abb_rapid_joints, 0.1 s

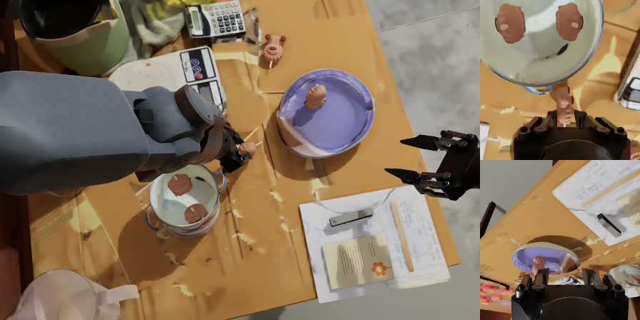R joints -83 -43 19 123 -90 -15 19, 409 -173 121, 40 65 -65, -86 51 -1, 50. L joints 106 74 -52 -113 64 -13 0, 457 71 33, 27 -26 -93, 87 48 12, 27. Camera 141 -4 855, 34 9 -94, 2 -100 -9
T_ROB_R: MoveAbsJ [-83.5,-42.6,19.2,123.2,-90.0,-15.0,19.3], vmax, fine, tool0;
T_ROB_R: g_MoveTo 50.0;
T_ROB_L: MoveAbsJ [106.1,74.1,-51.8,-113.5,63.9,-13.3,-0.2], vmax, fine, tool0;
T_ROB_L: g_MoveTo 26.7;

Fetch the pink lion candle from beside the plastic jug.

T_ROB_R: g_MoveTo 50.2;
T_ROB_L: MoveAbsJ [107.1,72.8,-52.6,-112.9,64.9,-14.6,-0.1], vmax, fine, tool0;
T_ROB_L: g_MoveTo 20.2;
